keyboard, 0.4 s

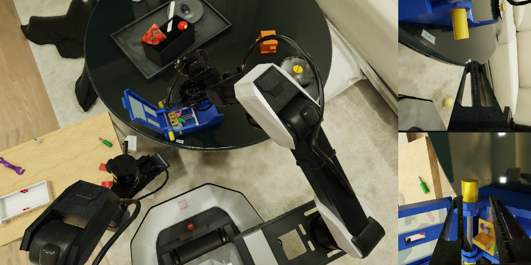R -93 667 336, -73 68 7, 68 70 22, 25. L -74 672 190, 63 35 69, 47 -88 2, 0. Camera 742, 0 94 34, 100 0 0

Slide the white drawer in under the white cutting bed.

R> d5 r3 s1 x1 L> d1
